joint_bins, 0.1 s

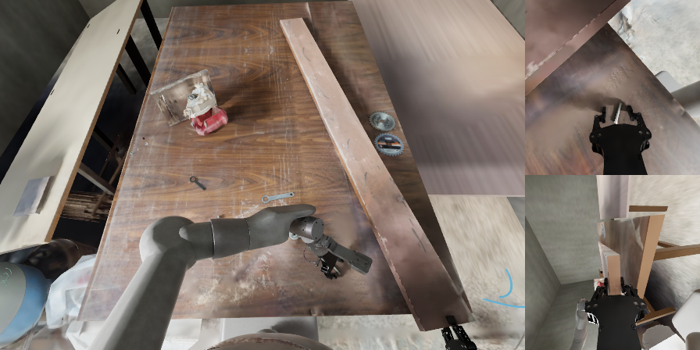R joints -75 29 27 -84 117 28 57, 111 -495 73, 98 6 -20, -20 -2 -98, 28. L joints -64 -5 101 -67 -31 22 -45, 263 -222 17, -29 -49 -82, -86 50 0, 51. Camera 148 0 854, 48 3 -88, 1 -100 -2

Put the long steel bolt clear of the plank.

128 128 128 128 128 128 128 0 129 128 129 129 128 126 128 38
